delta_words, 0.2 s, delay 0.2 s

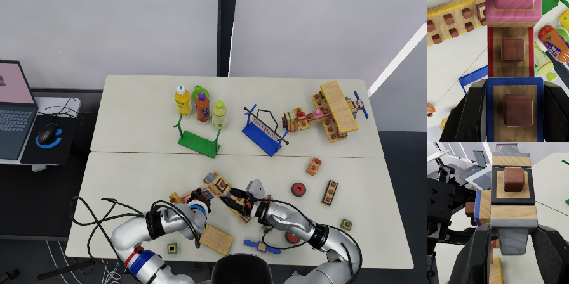R 25 819 233, -88 14 45, 47 36 80, 31. L -46 857 243, 12 71 69, -63 -48 61, 31. Camera 1048, -1 90 44, 100 2 0

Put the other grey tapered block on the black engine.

R right 4 down 3 near 3 tipright 1 close 15 L left 1 tipaway 1 ccw 1 close 15
